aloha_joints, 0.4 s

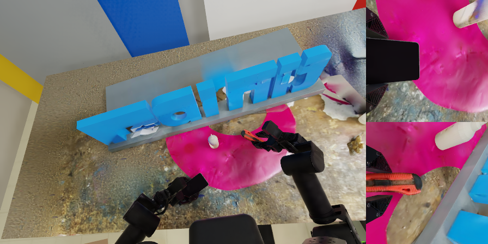R joints -9 -24 7 -114 23 55 68, 480 -190 53, 40 50 -77, 78 -63 0, 37. L joints 25 51 -4 -150 14 62 -31, 275 151 43, 29 -50 -82, -86 -50 0, 74. Camera 146 -40 1091, 42 19 -89, -5 -97 -23
[0.431, 0.896, -0.075, -2.614, 0.248, 1.081, -0.546, 0.72, -0.155, -0.413, 0.130, -1.986, 0.393, 0.960, 1.179, 0.36]

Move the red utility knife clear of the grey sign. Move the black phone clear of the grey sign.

[0.438, 0.896, -0.072, -2.615, 0.247, 1.080, -0.547, 0.32, -0.155, -0.413, 0.130, -1.986, 0.393, 0.960, 1.179, 0.00]
